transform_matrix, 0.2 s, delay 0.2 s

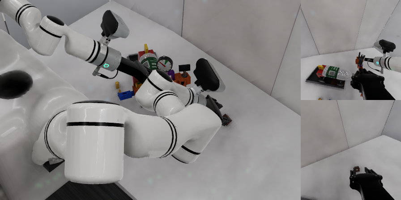R 501 -140 73, 66 -18 -73, -40 -91 -13, 47. L 389 20 186, 65 -44 -62, -43 -88 18, 8. Camera -194 -531 1012, 47 46 -75, 70 -71 0
right matrix: 0.635 -0.395 0.664 0.501 -0.375 -0.909 -0.183 -0.140 0.676 -0.133 -0.725 0.073; gripper: 0.047
left matrix: 0.629 -0.431 0.647 0.389 -0.152 -0.884 -0.442 0.020 0.762 0.180 -0.622 0.186; gripper: 0.008

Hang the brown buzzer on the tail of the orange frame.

right matrix: 0.674 -0.307 0.672 0.510 -0.210 -0.952 -0.223 -0.129 0.708 0.009 -0.706 0.061; gripper: 0.042
left matrix: 0.636 -0.423 0.646 0.388 -0.143 -0.887 -0.440 0.021 0.758 0.187 -0.624 0.184; gripper: 0.000
